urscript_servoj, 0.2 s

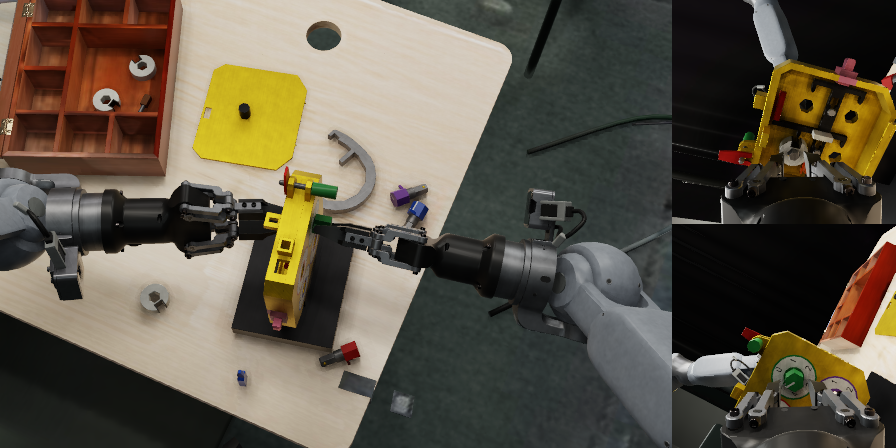R joints -6 73 -63 55 100 -24 -62, 437 189 132, -18 98 1, 46 10 -88, 31. L joints 11 -16 72 -81 39 -42 -54, 429 235 136, 44 -89 -8, -28 -5 -96, 23. Camera 108 33 1015, 35 15 -92, 40 -92 0
servoj([-0.1129, 1.2723, -1.0946, 0.9600, 1.7386, -0.4246, -1.0873]) # right
rq_move(167) # right
servoj([0.1868, -0.2803, 1.2540, -1.4143, 0.6832, -0.7247, -0.9440]) # left
rq_move(190) # left

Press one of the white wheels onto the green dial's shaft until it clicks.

servoj([-0.1134, 1.2648, -1.0937, 0.9625, 1.7376, -0.4234, -1.0947]) # right
rq_move(165) # right
servoj([0.1823, -0.2755, 1.2538, -1.4084, 0.6929, -0.7378, -0.9446]) # left
